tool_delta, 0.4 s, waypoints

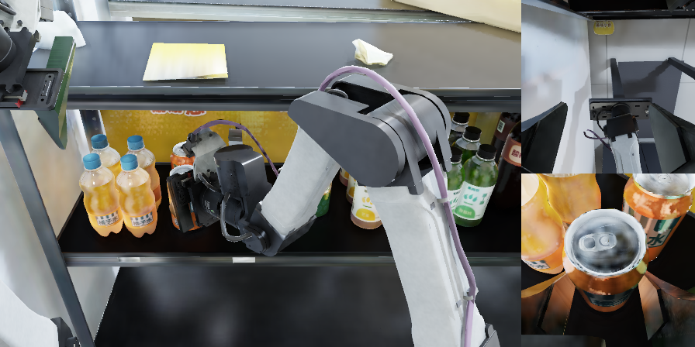R -129 505 626, -65 22 73, 74 -1 67, 66. L -274 258 438, 2 90 44, 100 -1 -3, 87. Camera 566, 0 58 81, 100 0 0

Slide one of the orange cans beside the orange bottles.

R505496509505504499486 L500500500
